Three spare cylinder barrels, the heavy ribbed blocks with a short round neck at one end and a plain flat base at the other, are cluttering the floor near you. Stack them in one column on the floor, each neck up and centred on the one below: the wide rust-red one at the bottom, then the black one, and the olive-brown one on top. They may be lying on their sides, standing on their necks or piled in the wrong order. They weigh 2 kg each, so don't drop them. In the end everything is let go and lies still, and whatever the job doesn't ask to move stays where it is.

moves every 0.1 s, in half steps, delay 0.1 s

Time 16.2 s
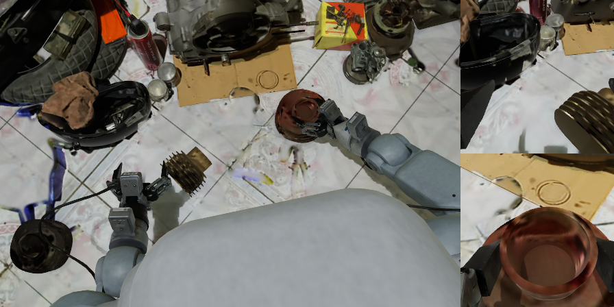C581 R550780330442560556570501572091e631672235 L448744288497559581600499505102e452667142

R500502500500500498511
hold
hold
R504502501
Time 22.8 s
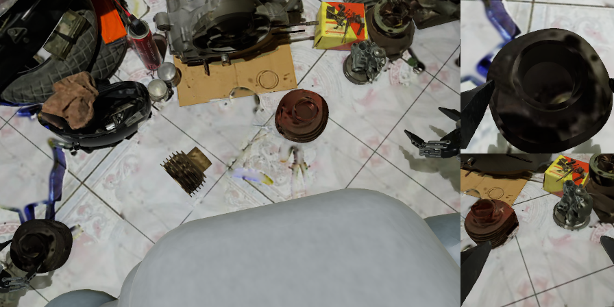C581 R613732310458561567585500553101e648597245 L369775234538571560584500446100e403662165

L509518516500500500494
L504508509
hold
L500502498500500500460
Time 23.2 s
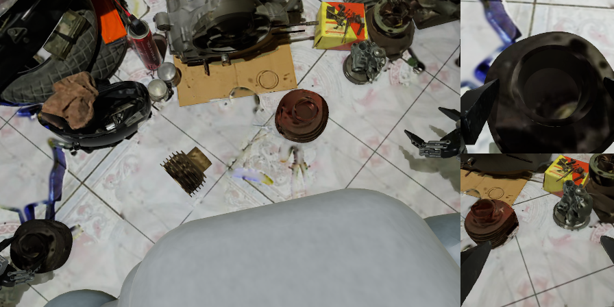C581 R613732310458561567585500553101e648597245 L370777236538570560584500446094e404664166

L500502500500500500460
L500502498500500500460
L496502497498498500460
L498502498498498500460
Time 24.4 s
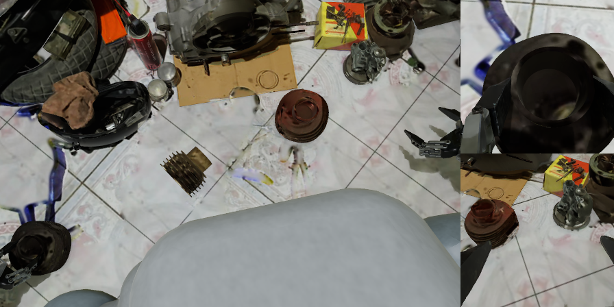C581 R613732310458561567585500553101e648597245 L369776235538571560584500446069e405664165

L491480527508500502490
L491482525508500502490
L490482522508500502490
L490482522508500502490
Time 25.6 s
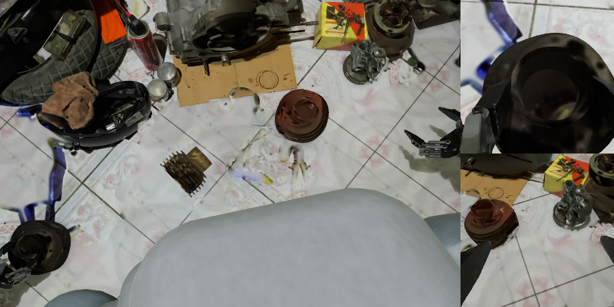C581 R613732310458561567585500553101e648597245 L369776236538571560584500446069e405664164

L490482522507500503490
L489482524506500501490
L491482525506500501490
L489482524506500501490
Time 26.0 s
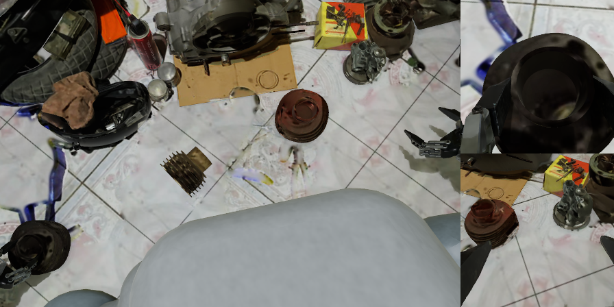C581 R613732310458561567585500553101e648597245 L369776236538571560584500446069e405665164

L487480524507500503490
L487480524507500503490
L490466522508500502490
L492452523506500501490
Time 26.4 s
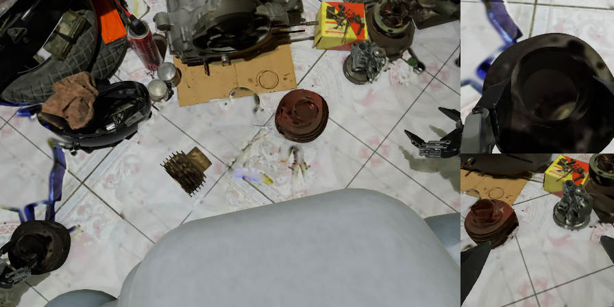C581 R613732310458561567585500553101e648597245 L369775235538570560585500447069e405663163

L497432528506500501490
L503420535507502503490
L525428548509508504490
L546440556510510502490
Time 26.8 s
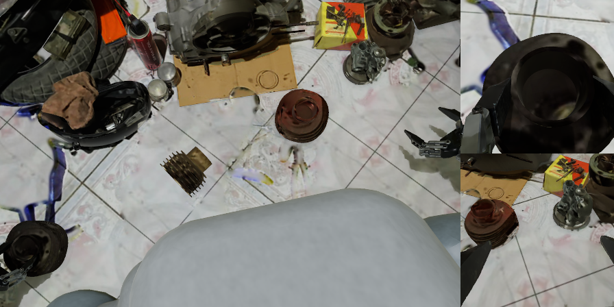C581 R613732310458561567585500553101e648597245 L371767236538571560585500447069e406658158

L543456549508508500490
L544460545506508501490
L548458546506508501490
L555452553508510500490
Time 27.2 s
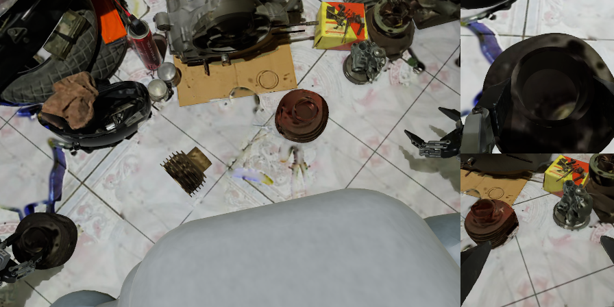C581 R613732310458561567585500553101e648597245 L382761242541571557581500442069e408653153

L558452556508510500490
L557454554508510502490
L558454550508510502490
L560454550508510500490
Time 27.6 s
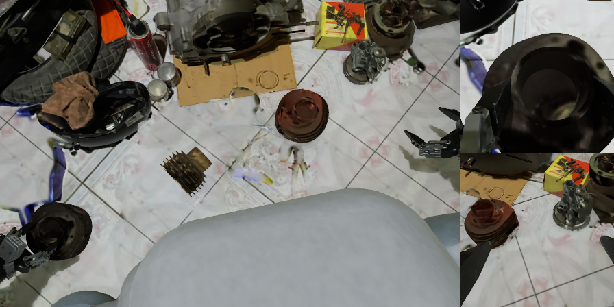C581 R613732310458561567585500553101e648597245 L392756247544571555578500437069e409651151

L561452553508510500490
L559454552508508500490
L561452553508508500490
L563452551508510500490
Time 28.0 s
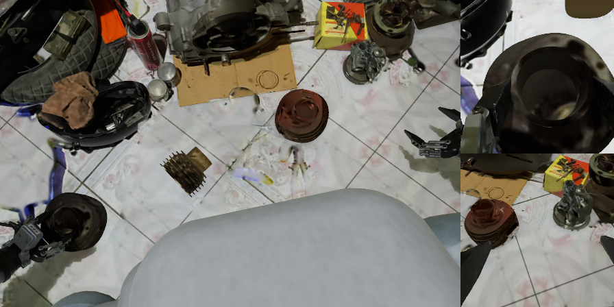C581 R613732310458561567585500553101e648597245 L404751254547571552574500433069e410649149

L564452549509510498490
L566454549509510498490
L568454548506510499490
L566454547506510499490
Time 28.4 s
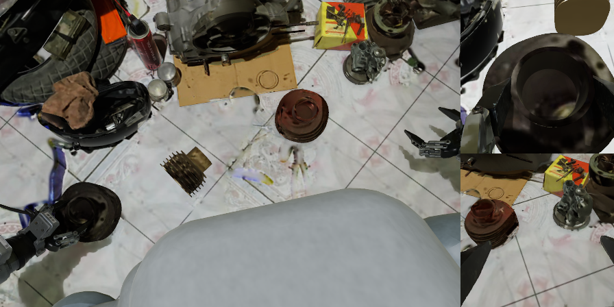C581 R613732310458561567585500553101e648597245 L414746259549571550571501430069e410649149

L570454550509512498490
L572456551507512497490
L570456548507512497490
L572458551509512498490
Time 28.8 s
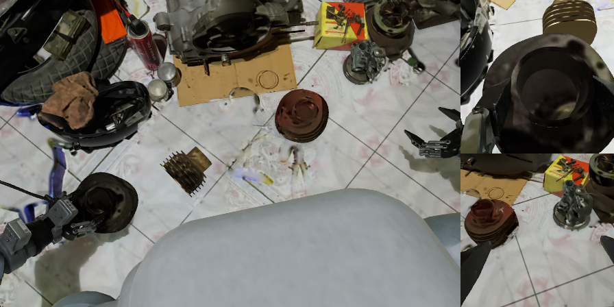C581 R613732310458561567585500553101e648597245 L427742265553571547566500425069e408649151

L576464551509512498490
L574466547509510498490
L576468547509512498490
L578472550507512497490
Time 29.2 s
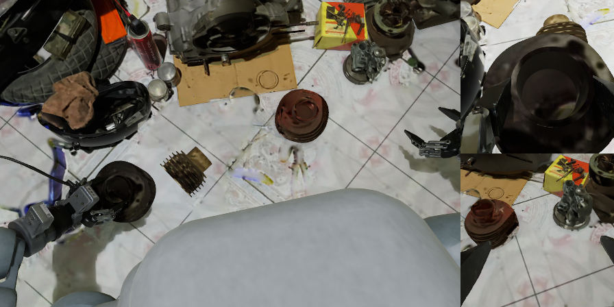C581 R613732310458561567585500553101e648597245 L439740271555571544562501421069e405652155

L576472547507512497490
L576470547509512498490
L578472548507512495490
L577472545507512495490
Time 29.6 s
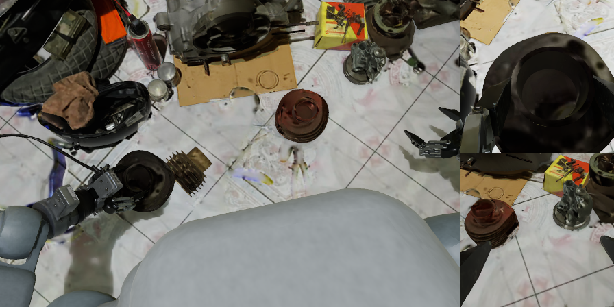C581 R613732310458561567585500553101e648597245 L450740277557571541558500418069e401656161

L577472545509512496490
L579472546507512497490
L577470543507510495490
L581466546509512496490
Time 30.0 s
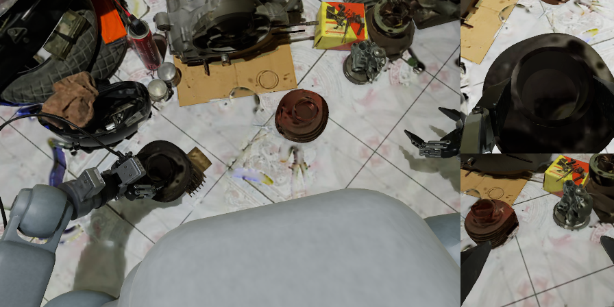C581 R613732310458561567585500553101e648597245 L464740284560571536552500414069e400664171

L583470545507512495490
L579468544507510495490
L579468542507510493490
L579470542507512495490
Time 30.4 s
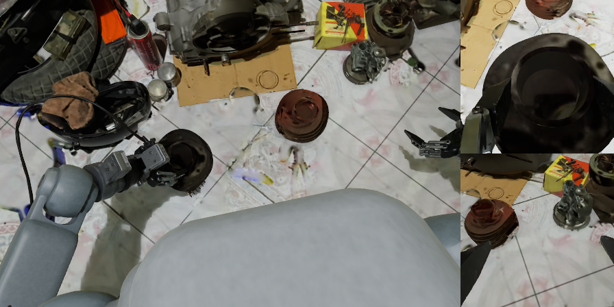C581 R613732310458561567585500553101e648597245 L476740290562571533547501412069e401673181

L578470542507512495490
L576472541507512495490
L578472542505510495490
L574472539505510493490
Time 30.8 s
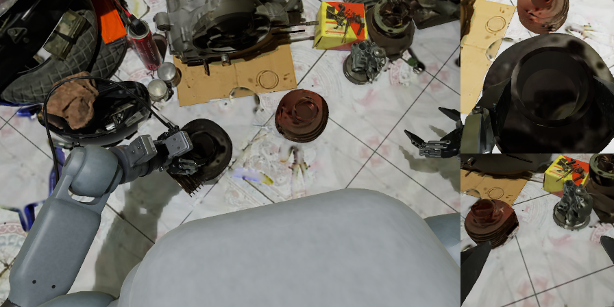C581 R613732310458561567585500553101e648597245 L488740296563571530542501409069e405681191

L576470539505512493490
L576474541505512495490
L574472541507510495490
L576472539507510495490
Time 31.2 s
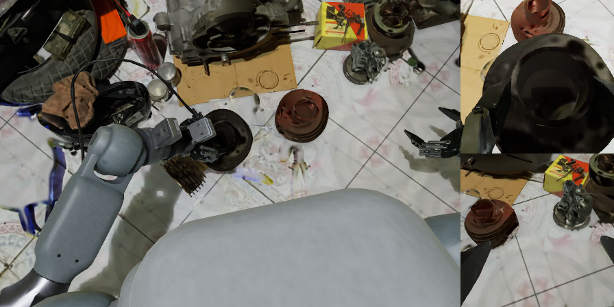C581 R613732310458561567585500553101e648597245 L500740302566571526536501407069e410688203

L578476538505510495490
L574474537505510495490
L574474537505512495490
L576474541505512495490
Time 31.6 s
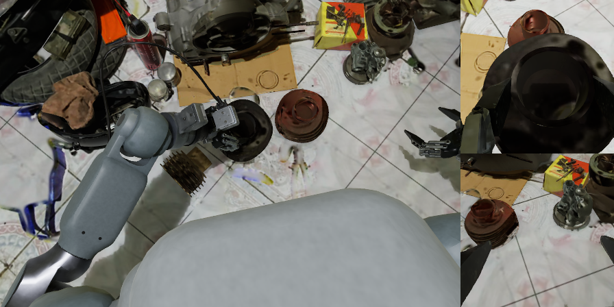C581 R613732310458561567585500553101e648597245 L513740308567571522530501405069e417693214

L574474539505510493490
L574474539505510493490
L576476539505510495490
L574472537505510495490
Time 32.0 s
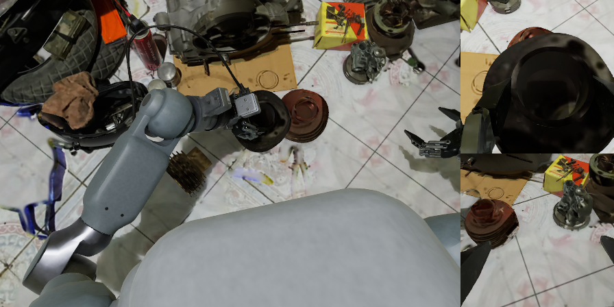C581 R613732310458561567585500553101e648597245 L525741315568571518525501403069e425696226

L576470537505512495490
L576474539503512494490
L574472539505510493490
L574470539505510493490
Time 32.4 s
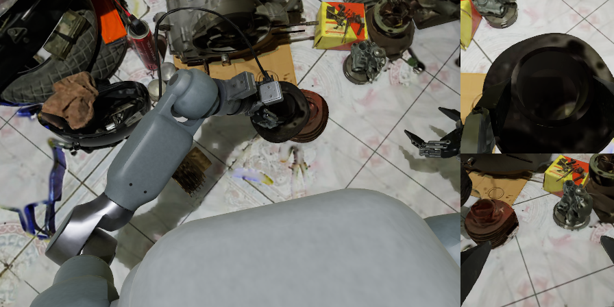C581 R613732310458561567585500553101e648597245 L539742321569571513518500402068e435697239

L576472537505510495490
L572470536505510495490
L548468524505508493490
L541470520505506493490e507484538
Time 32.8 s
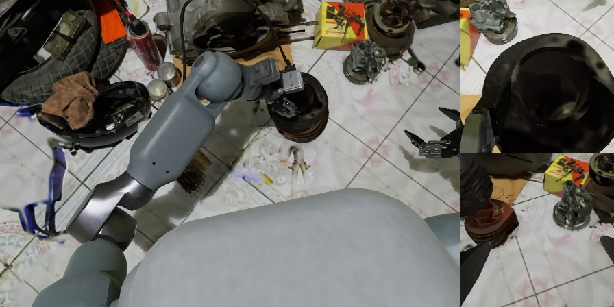C581 R613732310458561567585500553101e648597245 L549742327570571510513501401068e442695248

L541474520503506494490e506482542
L545468521503506494490
L543466521505506493490
L540464516506506491490
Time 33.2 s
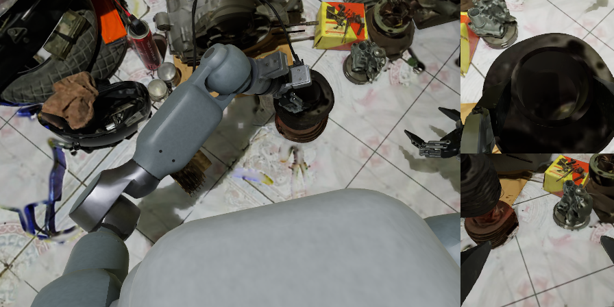C581 R613732310458561567585500553101e648597245 L554744329570571508511501401068e444693253

L530470512503504493490e497486526
L524476511503502493490e489484524
L518480510505502493490
L516482511505502495490
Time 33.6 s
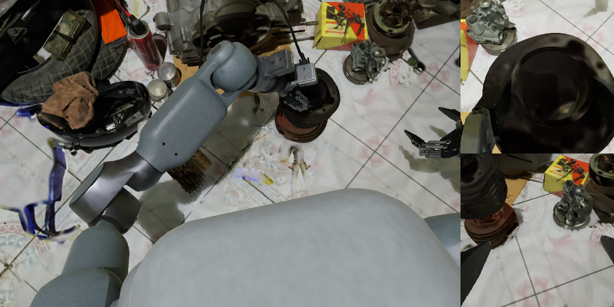C581 R613732310458561567585500553101e648597245 L556745330570571508510501401068e444692256

L518480510503502493490
L523472508505504493490
L525464507505502493490e497492514
L525460507506502491490e495492513
